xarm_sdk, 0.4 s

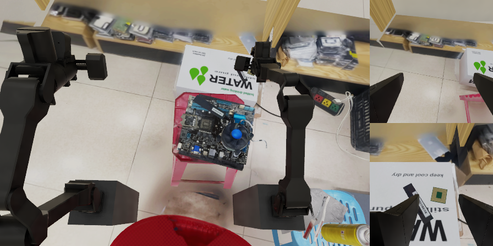R 609 -295 -104, 64 -12 -76, -18 -98 0, 49. L 354 304 279, 77 2 -64, 1 -100 -2, 86. Camera -36 11 840, 35 0 -94, 2 -100 1
right.set_servo_cartesian([609.4, -295.4, -103.7, 179.7, -40.7, -9.9])
right.set_gripper_position(485)
left.set_servo_cartesian([354.4, 304.2, 279.0, -178.5, -50.1, -0.7])
left.set_gripper_position(849)

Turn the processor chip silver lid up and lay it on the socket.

right.set_servo_cartesian([633.3, -308.1, -166.2, 179.6, -40.6, -19.9])
right.set_gripper_position(486)
left.set_servo_cartesian([354.4, 304.2, 279.0, -178.6, -50.1, -0.7])
left.set_gripper_position(850)
